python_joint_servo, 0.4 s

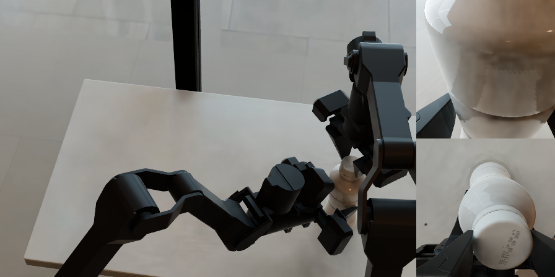R joints 6 111 102 -82 0 58, 358 -214 185, -1 0 -100, -79 -61 1, 33. L joints -52 130 67 44 0 0, 356 -211 83, 57 -75 -33, -79 -61 1, 52. Camera -385 -87 1173, 61 10 -79, 15 -99 0
right.servo_j([0.099, 1.933, 1.783, -1.436, -0.005, 1.014])
right.gripper.move(0.033)
left.servo_j([-0.911, 2.276, 1.177, 0.763, 0.006, -0.008])
left.gripper.move(0.052)

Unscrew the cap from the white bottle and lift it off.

right.servo_j([0.105, 1.927, 1.779, -1.430, 0.006, 0.652])
right.gripper.move(0.022)
left.gripper.move(0.036)
